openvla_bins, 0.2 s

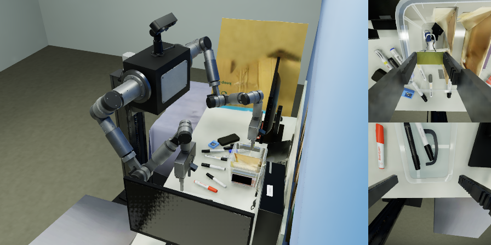R 7 267 1568, 1 83 56, -34 53 -78, 91. L 363 121 1831, 2 81 58, -35 55 -76, 37. Base. Camera 1285, 0 -83 -56

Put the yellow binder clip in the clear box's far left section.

128 128 128 128 128 128 255 139 132 125 127 125 129 0 128 128 128
